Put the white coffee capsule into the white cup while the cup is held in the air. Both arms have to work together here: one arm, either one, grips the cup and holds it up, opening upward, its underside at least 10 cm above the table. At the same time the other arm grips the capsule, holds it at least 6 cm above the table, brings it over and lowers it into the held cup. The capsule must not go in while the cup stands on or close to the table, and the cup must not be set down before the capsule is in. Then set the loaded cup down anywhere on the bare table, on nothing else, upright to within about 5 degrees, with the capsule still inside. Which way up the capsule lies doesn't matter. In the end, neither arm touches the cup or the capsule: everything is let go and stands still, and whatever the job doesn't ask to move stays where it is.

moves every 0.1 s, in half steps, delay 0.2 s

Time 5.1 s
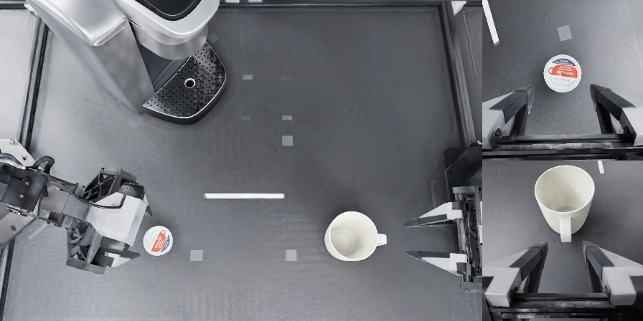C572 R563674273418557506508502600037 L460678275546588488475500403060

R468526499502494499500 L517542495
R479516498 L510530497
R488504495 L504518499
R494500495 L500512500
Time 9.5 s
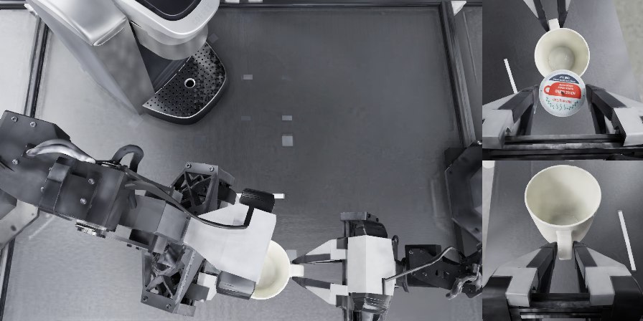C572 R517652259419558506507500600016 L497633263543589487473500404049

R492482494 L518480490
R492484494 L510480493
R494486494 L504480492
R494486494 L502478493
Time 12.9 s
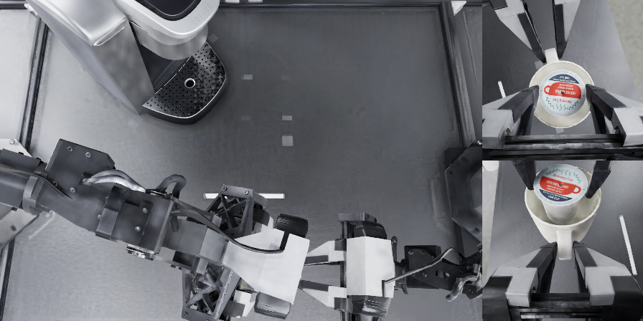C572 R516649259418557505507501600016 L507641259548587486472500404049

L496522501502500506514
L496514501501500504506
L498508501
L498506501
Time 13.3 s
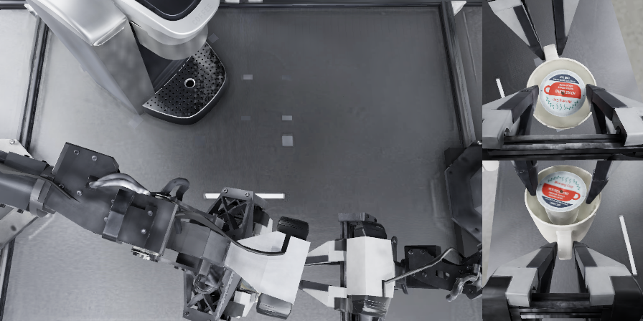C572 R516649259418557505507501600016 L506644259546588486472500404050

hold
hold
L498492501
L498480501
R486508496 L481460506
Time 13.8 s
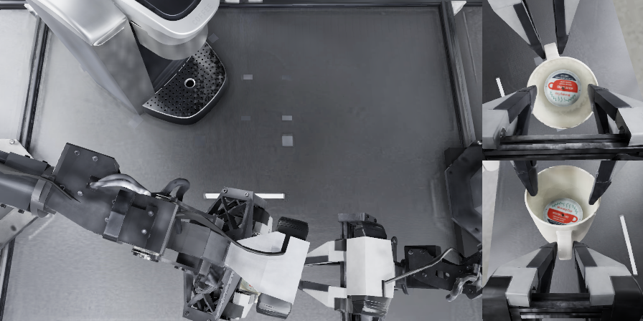C572 R516649259418557505506501600016 L506644259545588487472500404055

R476514491 L468438510
R457532482 L454432512
R445548477 L446438515498500492500
R442552476 L446454515
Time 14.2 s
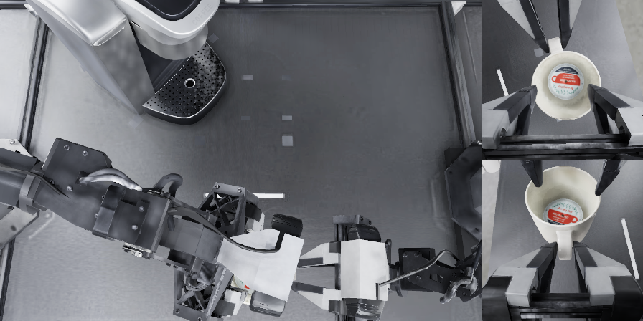C572 R513650258418557505506501600016 L502641261542590487472500404054

R447560479 L452464513
R452568481 L454470514
R455572485 L456474514
R467578487 L466478511
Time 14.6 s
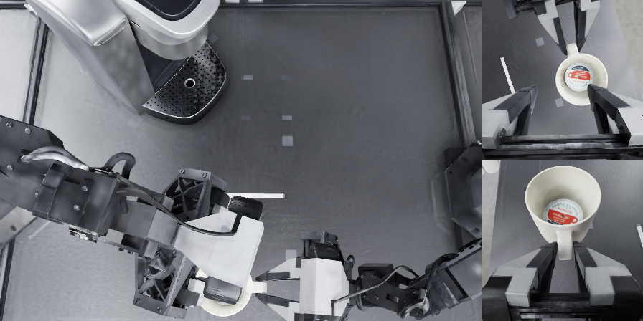C572 R503659253418557505507501600016 L493635263544589487472500404054

R474582491 L473482508
R486560496 L483486505
R494552500 L490488503
R496548501 L496488501
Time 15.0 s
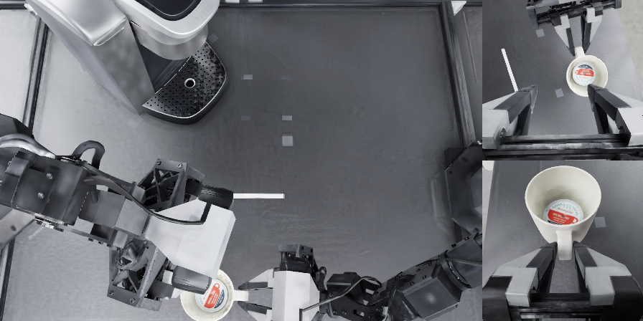C572 R498672251418557505506501600016 L488634265544589487472500404054

R497542505 L498488501
R500532506 L498486501
R502520506 L498486501
R502510508 L498492501
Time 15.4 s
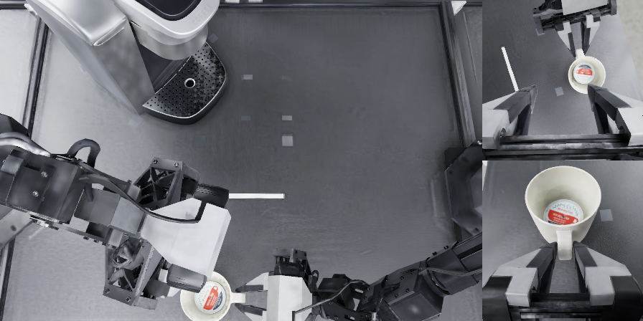C572 R497679250418557504506501600016 L487634265544589487472500404054

R504508505 L500496500
R504506505
R504508505500502500521
R502506508500502500521
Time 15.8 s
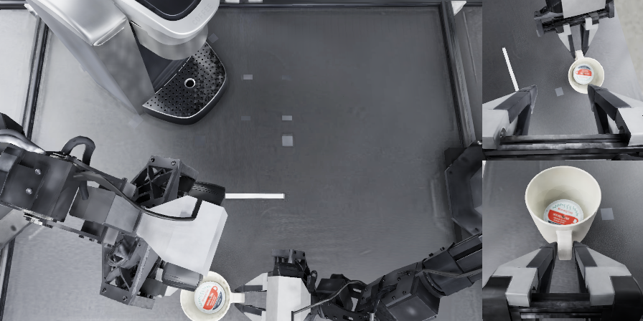C572 R497680250418557504505501600016 L487632265545588487472500404054

R504508505499502498516
R504506505
R512500505
R519494500
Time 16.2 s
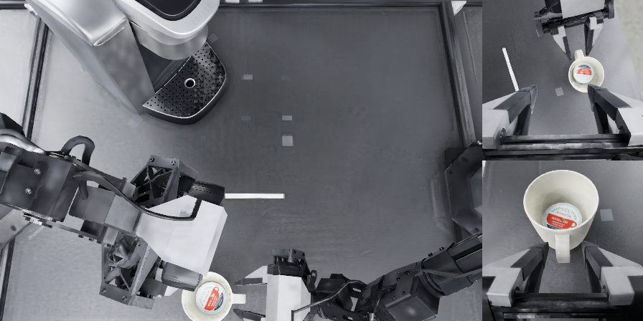C572 R496680250418556504506501600035 L487632265545588487472500404054

R535472499
R546448494
R547436490
R541442489
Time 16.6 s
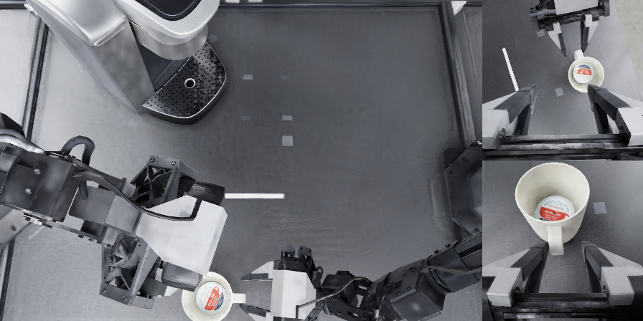C572 R500679252419558506508501600035 L487632265545588487472500404054

R533452492
R527460494
R523468493
R519474492
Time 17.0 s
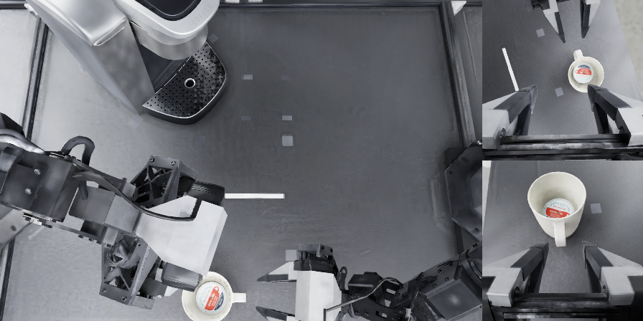C572 R506670252418557506508501600035 L487632265545588487472500404054

R517476493
R514478491
R514480491
R512480492
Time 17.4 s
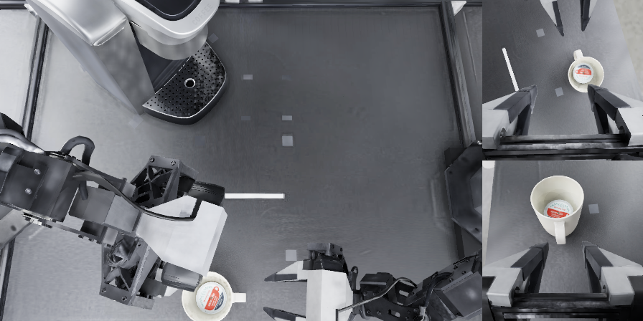C572 R508666251418557506508501600035 L487632265545588487472500404054

R512482492
R510488493
R508492493
R508496491
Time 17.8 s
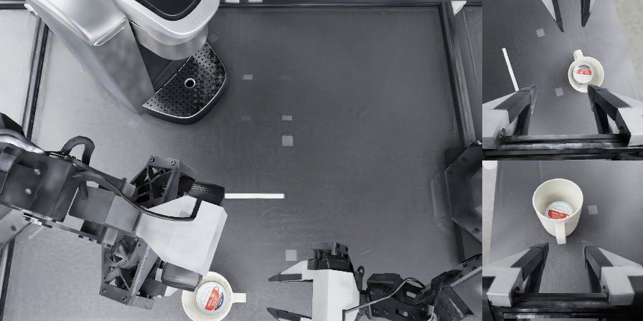C572 R509663251418557506508502600035 L487632265545588487472500404054

R506496492
R506496492
R506496492
R505496494
R503500495
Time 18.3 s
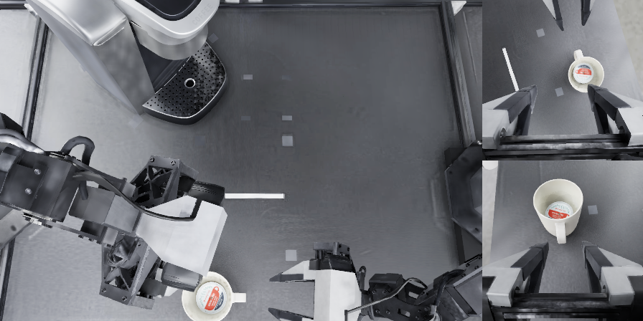C572 R510663251418557506508502600035 L487632265545588487471500404054

hold
hold
hold
hold
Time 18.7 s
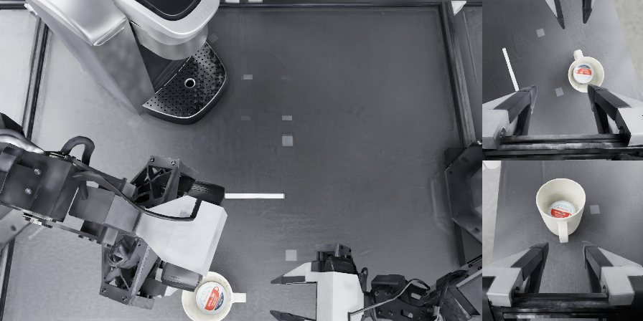C572 R510663250418557505507502600035 L487632265545588487471500404054

hold
hold
hold
hold
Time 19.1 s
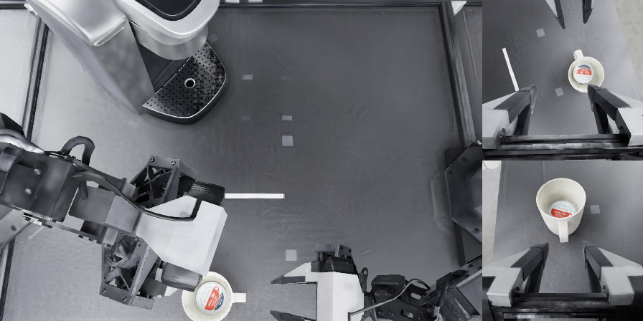C572 R510663250418557505507502600035 L487632265545588487471500404054

hold
hold
hold
hold
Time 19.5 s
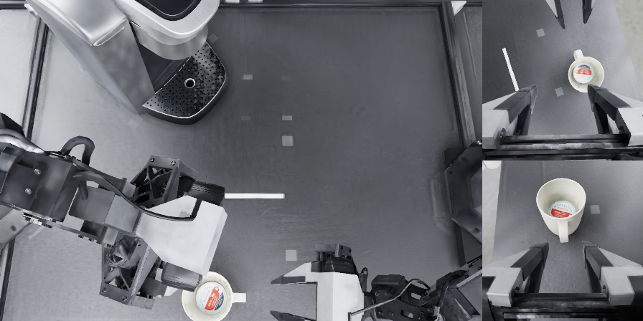C572 R510663250418557505507502600035 L487632265545588487471500404054

hold
hold
hold
hold
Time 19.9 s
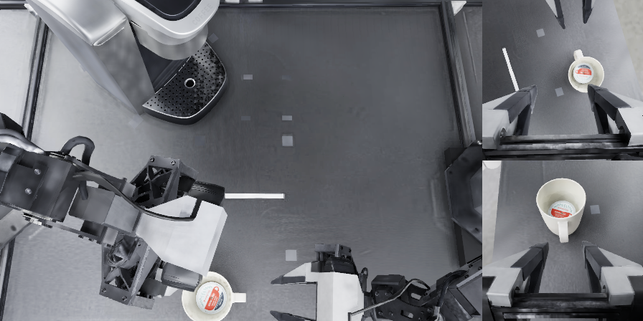C572 R510663250418557505507502600035 L487632265545588487471500404054

done
